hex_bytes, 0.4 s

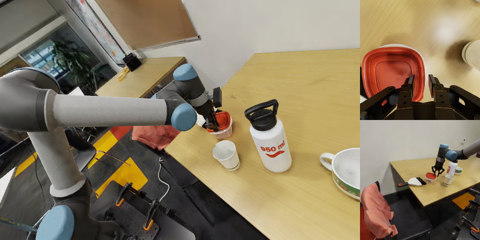R -118 522 563, 0 100 0, -18 0 -98, 24. Camera 628, -32 56 76, 87 50 0

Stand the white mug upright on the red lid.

80F883661800800800B75
